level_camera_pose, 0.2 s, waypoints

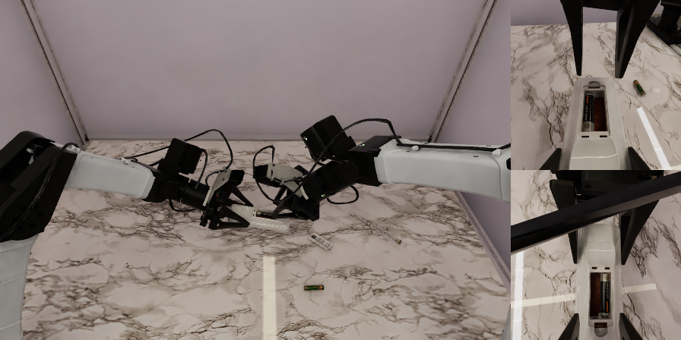R 48 534 489, -65 74 17, 13 -11 99, 32. L -21 572 504, 91 38 -14, -14 -1 -99, 51. Camera 676, 0 66 75, 100 0 0
R512634372435574517513489599032 L495643376591538486486499401051

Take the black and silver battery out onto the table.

R509634375432571519515488598032 L495643376591538485485498401009
